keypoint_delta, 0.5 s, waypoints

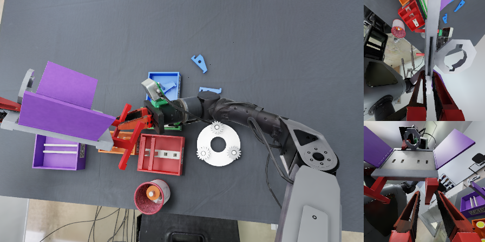R -220 429 57, -81 -54 -25, -58 65 49, 29. L -294 236 48, 66 73 -20, 48 -20 86, 12. Camera 676, -19 97 13, 98 19 0

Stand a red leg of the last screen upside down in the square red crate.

R496497501483519512517481483 L500500500494502491505498511
